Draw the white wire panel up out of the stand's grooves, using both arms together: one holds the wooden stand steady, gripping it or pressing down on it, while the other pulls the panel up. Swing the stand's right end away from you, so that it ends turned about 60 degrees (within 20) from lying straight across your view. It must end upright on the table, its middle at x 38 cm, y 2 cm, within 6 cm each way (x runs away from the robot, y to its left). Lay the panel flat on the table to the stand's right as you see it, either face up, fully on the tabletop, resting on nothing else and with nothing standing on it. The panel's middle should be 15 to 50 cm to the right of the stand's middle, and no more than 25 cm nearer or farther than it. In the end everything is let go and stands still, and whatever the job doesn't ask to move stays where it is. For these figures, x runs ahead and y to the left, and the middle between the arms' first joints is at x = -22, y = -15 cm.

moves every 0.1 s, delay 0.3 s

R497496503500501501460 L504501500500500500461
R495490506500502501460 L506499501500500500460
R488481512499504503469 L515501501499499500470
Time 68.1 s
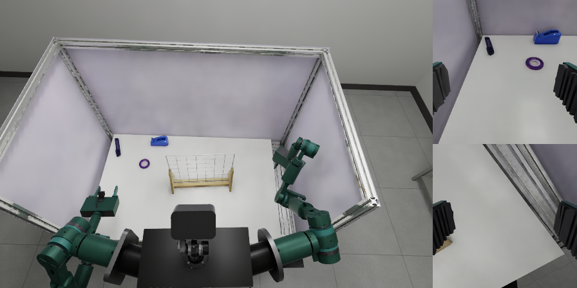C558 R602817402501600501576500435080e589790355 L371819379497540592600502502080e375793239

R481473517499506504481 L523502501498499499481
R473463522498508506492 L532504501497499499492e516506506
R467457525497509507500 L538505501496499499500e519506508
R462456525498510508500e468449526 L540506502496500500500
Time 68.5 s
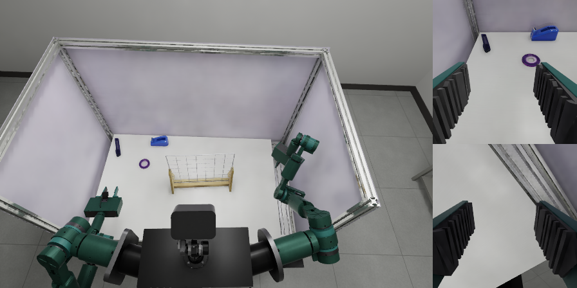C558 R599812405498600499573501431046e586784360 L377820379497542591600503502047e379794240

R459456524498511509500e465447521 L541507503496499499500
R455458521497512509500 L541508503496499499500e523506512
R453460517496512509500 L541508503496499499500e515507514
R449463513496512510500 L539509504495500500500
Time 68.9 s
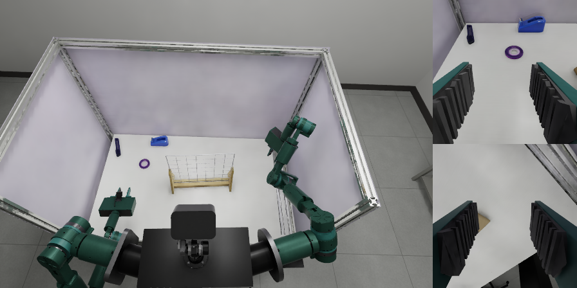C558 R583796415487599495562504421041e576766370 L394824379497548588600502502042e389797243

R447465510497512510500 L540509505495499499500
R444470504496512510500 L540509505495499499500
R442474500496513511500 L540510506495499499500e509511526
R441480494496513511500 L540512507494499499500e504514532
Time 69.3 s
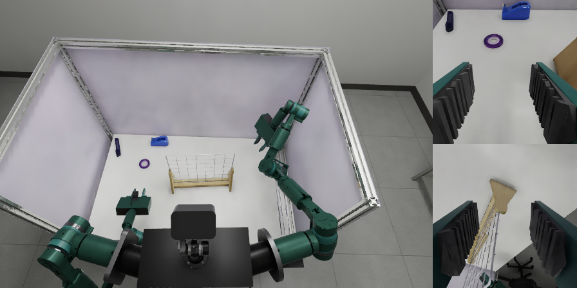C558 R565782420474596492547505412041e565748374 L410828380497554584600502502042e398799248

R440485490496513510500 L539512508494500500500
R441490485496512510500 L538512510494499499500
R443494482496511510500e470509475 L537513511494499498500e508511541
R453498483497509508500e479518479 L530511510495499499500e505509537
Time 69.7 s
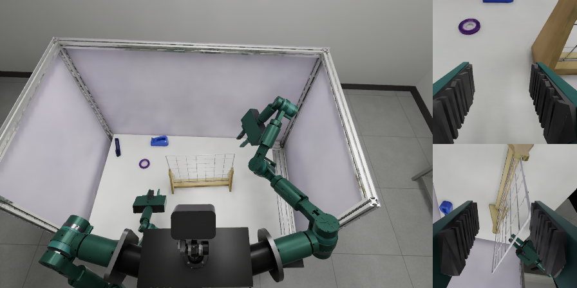C558 R540771420458590492528505404041e552737370 L428835381497562578600501503042e406802258

R463501484498507506500 L524509510495499500500
R475501489499505504500 L515506508497500499500
R486501493499503502500 L510502506499500499500e494505520
R494499497 L504500504e492505516
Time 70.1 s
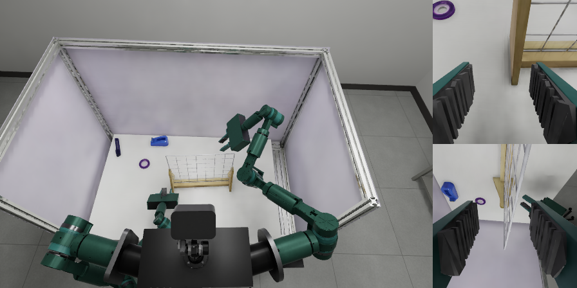C558 R514769412444583496509501400041e540741360 L445842385496570571600502504042e410806274

L500498503
R501498501 L499498502
R501498501 L499498502
R501498501 L499498502
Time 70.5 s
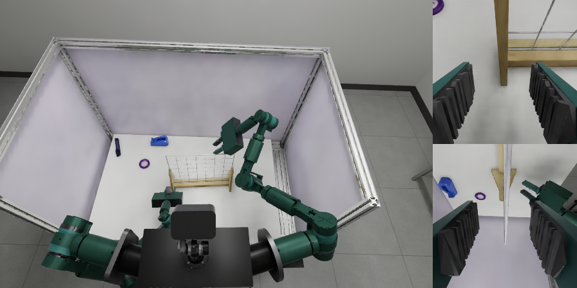C558 R508770410442581497505499400041e539746357 L448843386497572570600501504042e410808280

L500498502
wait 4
R494505499 L500504505
R489510498 L500509510
R485517497 L500513515e485507525
R481521497e504523494 L499516519e481508532
R482522498 L497517519
R485522499 L499516518
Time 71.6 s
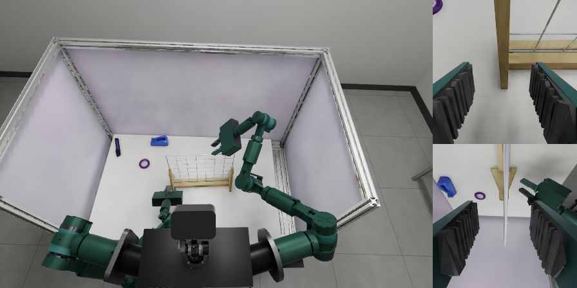C558 R505772409442581497505500400041e539750356 L448846389497572569600501504042e409808283

R489517500 L500513513e488502523
R490513499e508515499 L499510510e485502523
R494509499e511514502 L498506507
R498506500 L500503504
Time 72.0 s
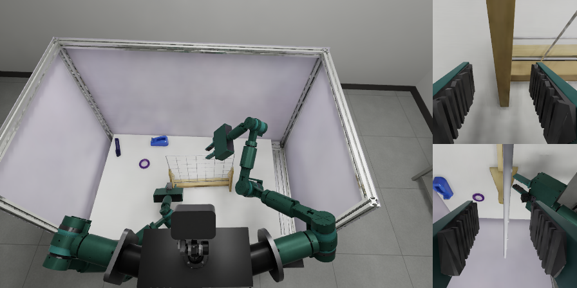C558 R499781408442581497504500400041e540757353 L448853397497572569600501504042e404810293

R499502500 L500502502e495500509
Re504503501 Le494500508
Re504503502
hold
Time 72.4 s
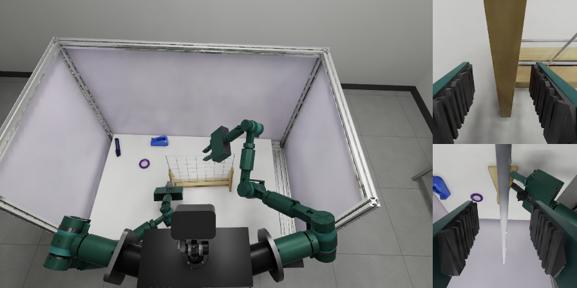C558 R496784408442581497505500400041e542761353 L447856399496572569600501504042e400811298

hold
hold
R500502501500500500460 L500500500499500500460
R500504501500500500460 L500500500500500500460
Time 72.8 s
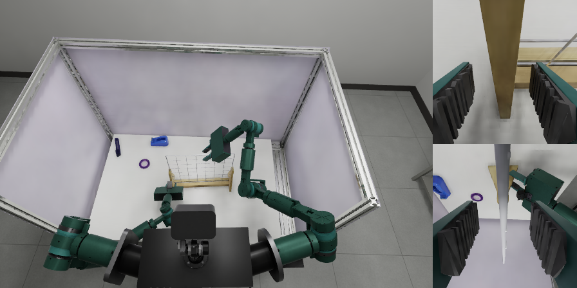C558 R495784408442581497505500400041e543761353 L447856399496572569600501504042e399811300

R500503501500500500469e508507503 L501500500500500500469
R500501500500500500481e508505504 L500500500500500500480e496500506
R501500500501499500492 L500500500500500499489e495500505
L500501500500499500489
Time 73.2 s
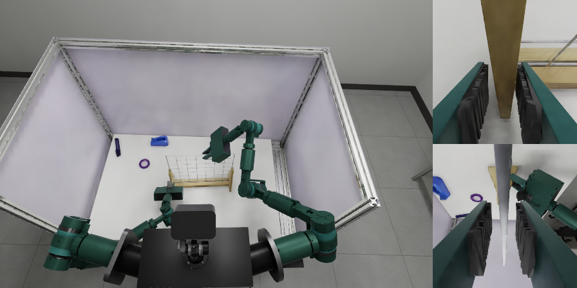C558 R495785408442581497505499400014e543762353 L447856399496572569600501504016e399811300

R500498500 L500500500500499500489
R500495500
R500489500
R500483500e512497512 Le491500510
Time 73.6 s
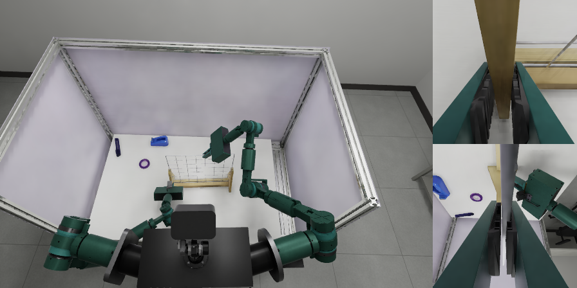C558 R495785408441581497505500400005e545763354 L447856399496572569600502504012e398811301

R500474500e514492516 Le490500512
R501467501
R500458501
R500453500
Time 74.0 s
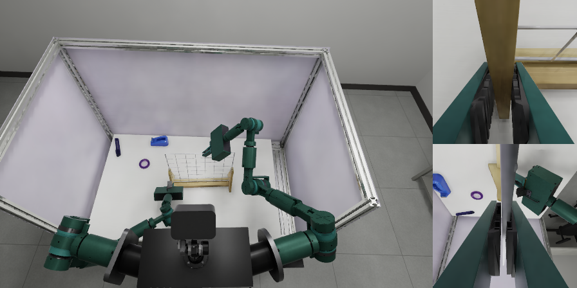C558 R495780408442581497505499400005e547761357 L447856399496572569600501504012e397811303

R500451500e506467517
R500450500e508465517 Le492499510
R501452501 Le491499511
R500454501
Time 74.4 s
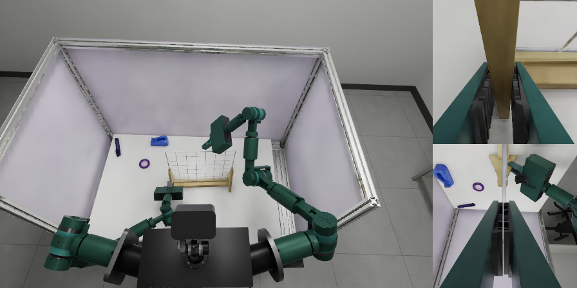C558 R495761408441581497505500400001e547749363 L447856400496572569600502504012e396811304

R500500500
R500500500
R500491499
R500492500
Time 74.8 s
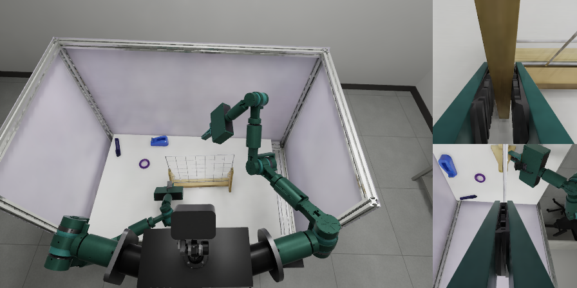C558 R495744408442581497506500400000e549735368 L447856399496572569600502504012e394810306

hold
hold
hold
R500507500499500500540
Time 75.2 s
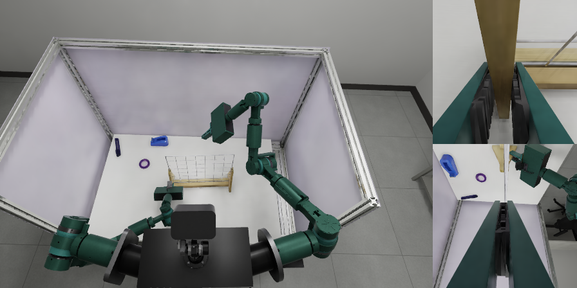C558 R495743408441581497505501400000e549735368 L447856399496572569600502504012e394810307

R500514500499500500540
R500527499500500500532
R500537499500500500521
R500541499500500500509e510537496
R500541499e513537496
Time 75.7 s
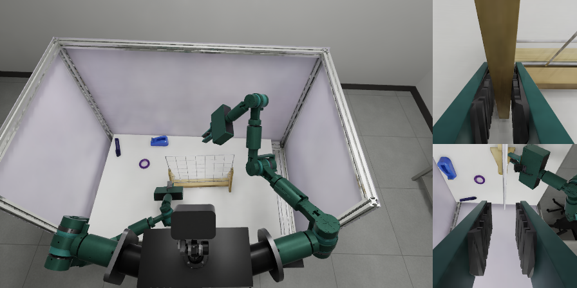C558 R496746408442581496505499400019e549737368 L447856399496572569600502504012e394810307

R501542499
R501542499499501500500
R500542499
R500541499
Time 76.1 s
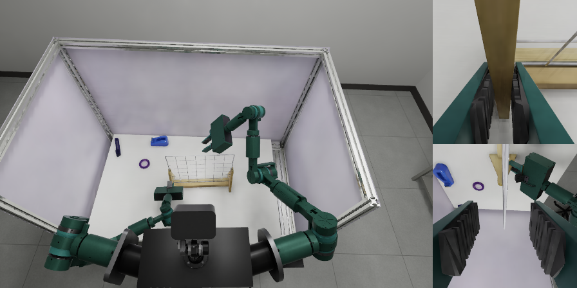C558 R495763408441581497505500400040e552752365 L447856399496572569600502504012e394810307

R501530499e513522495
R501519499e514515499
R501509500
R500502500
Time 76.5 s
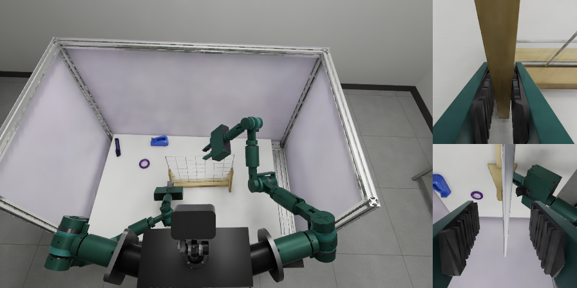C558 R495782407441581496504499400040e555765360 L447856399496572569600502504012e394810307

hold
hold
R500501500500500500460
R500501499500500500460
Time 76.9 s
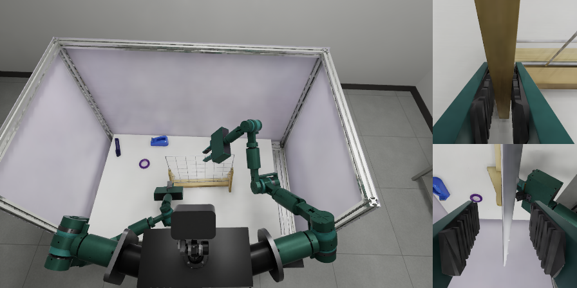C558 R496785407441581497504499400040e558768360 L447856399496572569600502504012e394810307

R500500499500500500470
R500500500500500500481
R500500500500500500493
hold
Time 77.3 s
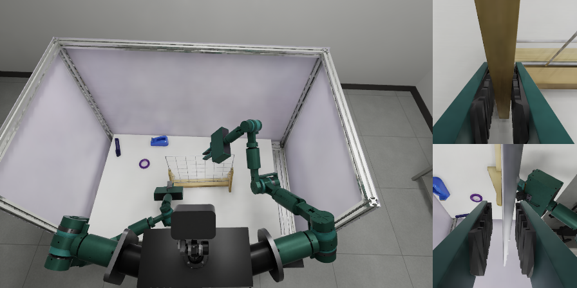C558 R496785407441581497504499400019e558768360 L447856399496572569600502504012e394810307

R500499500
R500498500
R500495500e508498506
R500491500e509496508
R500484501
R500478500
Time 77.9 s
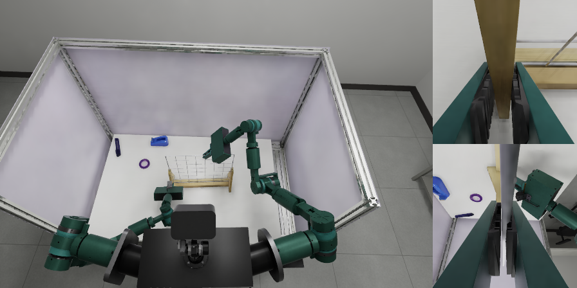C558 R496785407441581497505499400005e558768361 L447856399496572569600502504012e394810307

R500470500
R500465501
R500462501
R500462500
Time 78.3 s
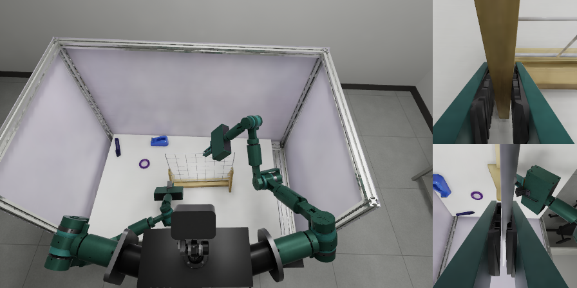C558 R496778407442581497504499400005e559764364 L447856399496572569600501504012e394810307

R499461500
R499461501e502469511
R500462501e503469510
R500463500
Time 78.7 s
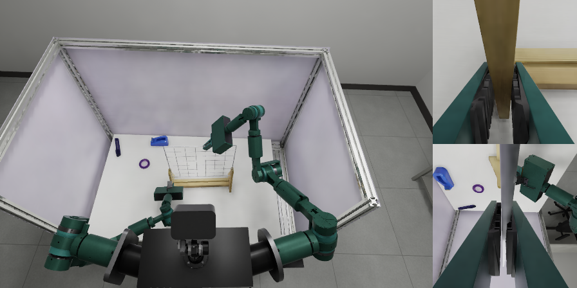C558 R496762408442581496504498400005e558752368 L447856399496572569600501504012e394810307

R500466500
R500470500
R500475500
R500478500
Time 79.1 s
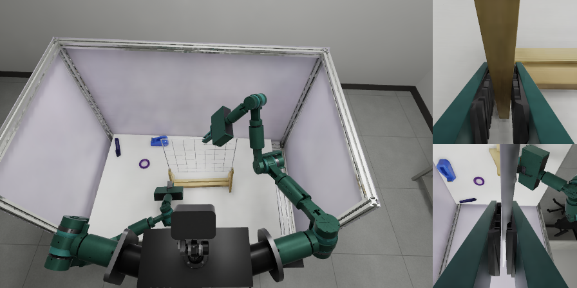C558 R496746407442581496504498400005e557739372 L447856399496572569600501504012e394810307

R500485500
R500491500
R500496500
Re505499502
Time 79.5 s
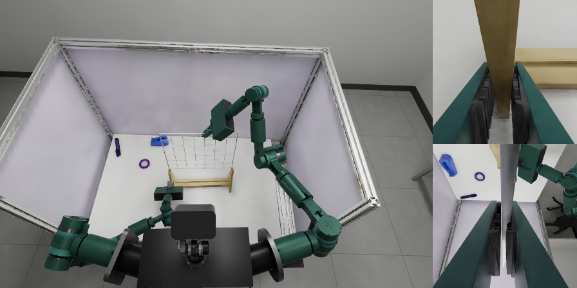C558 R496737407442581496504498400005e557730373 L447856399496572569600501504012e394810307

Re505500502
hold
hold
hold
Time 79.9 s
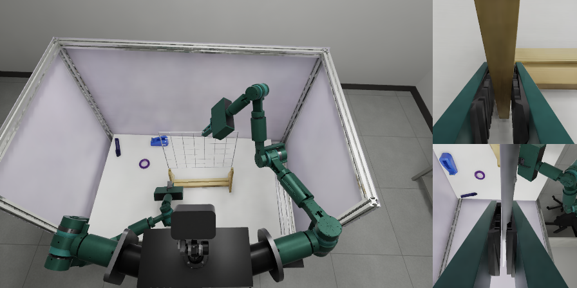C558 R496735407442581496504498400005e557728373 L447856399496572569600501504012e394810307

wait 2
R501499502501500500496e500500500
R505498508503500501496e500501500
R510496515506499502496e501502501
R516495520509499503496e502503501
R522495525510499503496e502505501
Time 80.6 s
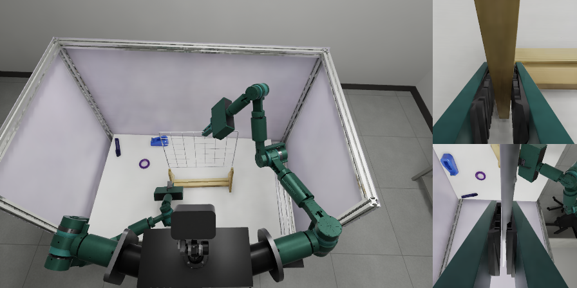C558 R496735408442581497504500400005e558728373 L447856399496572569600501504012e394810307

R528498529511499503496e503504502
R533500531512500503496e503506502
R538502531511501502496e503505502
R542506529510501500496e504504502
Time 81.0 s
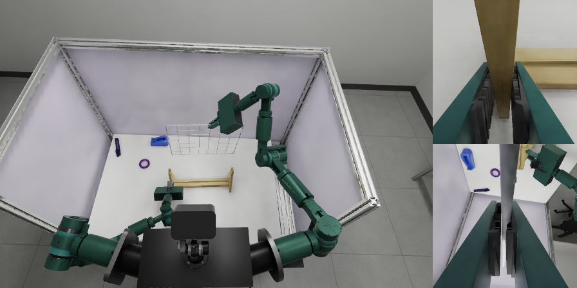C558 R502733416438579506506512401005e558729374 L447856399496572569600501504012e394810307

R543509527509502499496e504505502
R544512523508503499496e504506502
R542514518507502498496e504506502
R538515513505502498496e504505502
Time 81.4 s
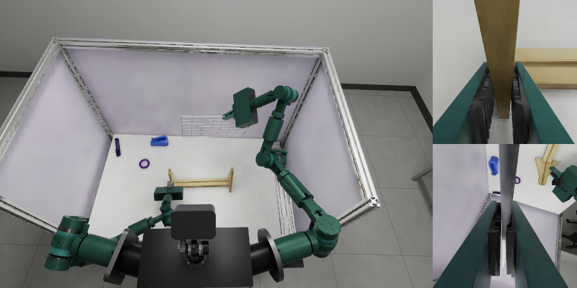C558 R521734431437575521506531405005e560732375 L447856399496572569600501504012e394810307

R532514509503502498496e503504501
R524512506502501498496e502503501
R514507503e501502500
R504502501e500501500
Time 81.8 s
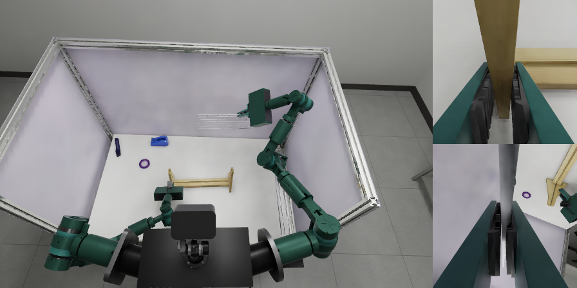C558 R538740439439574530504540408005e561734376 L447856399496572569600501504012e394810307

R500500500
hold
hold
hold
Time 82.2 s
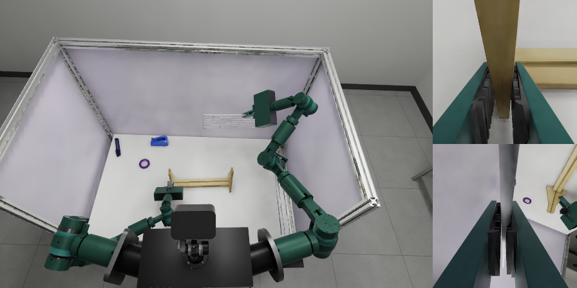C558 R543742440440574531504541409005e562735376 L447856399496572569600501504012e394810307

L499500500500498500490
R501500501 L498500500500496500490
R502500502 L496499500500492500490
R501501503 L494498500500488500490
R501501504 L492498499500484500490
R502501505 L491498499500481500490e520494512
R503502505 L491498499500481500490e519493516
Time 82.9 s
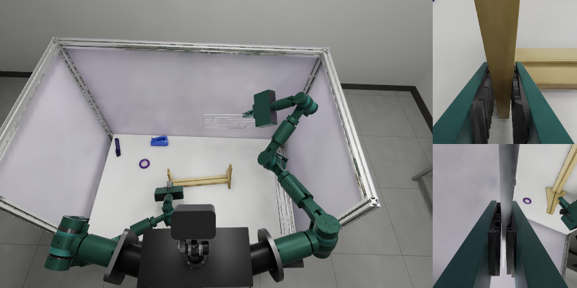C558 R543743440440574531504541409005e563735376 L446856399490572569599501513012e397810307

R503502505 L491497500500481500490
R502502504501500500496 L490498499500481500490
R502502504 L491498499501481500490
R502503504 L491499499501480500490e519488520
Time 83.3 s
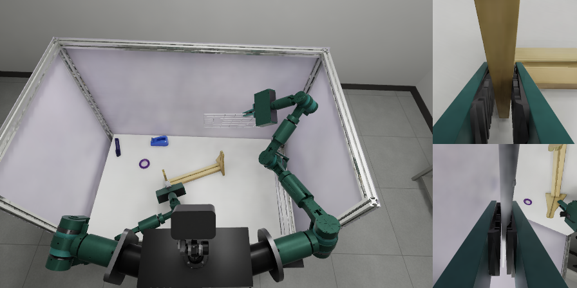C558 R544743442440574531504541409005e563734376 L442856399473572564593502537012e405808311

R502503503e505506501 L491499500500481500490e517486524
R501503502e504507501 L491498500500481500490
R501504501501500500496 L491499499500481500490
R501512498502500500496 L493500500501484500490
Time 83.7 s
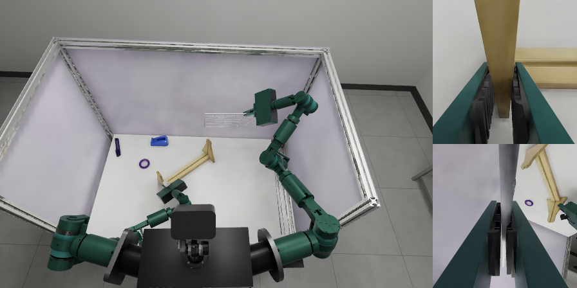C558 R545744444440574532504542409005e564735377 L437856398456572553577501563012e415803317

R500521495503500500496 L495500500501486500490
R500535492503500500496 L497499499500491500490e505489517
R500546489504500500496 L499499500500495500490e499493515
R500553486505500500496 L498500500
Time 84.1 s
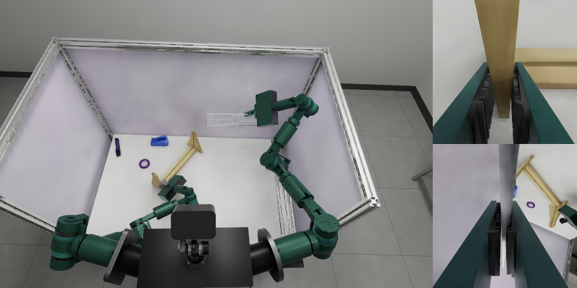C558 R546746445440573534503544410005e566738377 L433856398443572539558501582012e423797324

R500558484505500500496
R500557483505500501496
R500554483506500501496e502555464
R500550483506500500496e505553462 Le495498508
